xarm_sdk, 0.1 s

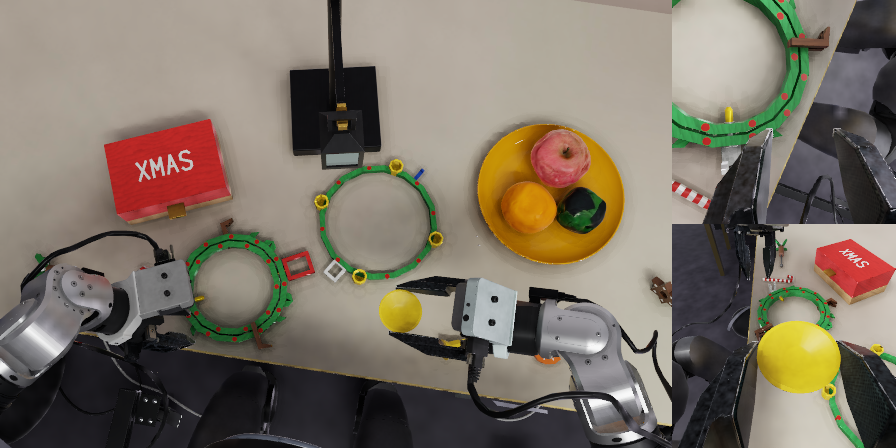R 214 -71 188, -2 95 -33, 100 2 -1, 43. L 161 169 77, 1 -52 -85, -86 -44 26, 34. Camera 136 -17 828, 23 5 -97, 19 -98 0
right.set_servo_cartesian([214.4, -71.3, 187.5, -178.8, -71.0, 89.8])
right.set_gripper_position(445)
left.set_servo_cartesian([161.2, 168.9, 77.2, 163.1, -27.0, -54.9])
left.set_gripper_position(349)

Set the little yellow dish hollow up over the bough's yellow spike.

right.set_gripper_position(0)
left.set_servo_cartesian([169.8, 194.6, 68.0, 173.8, -21.3, -58.4])
left.set_gripper_position(350)
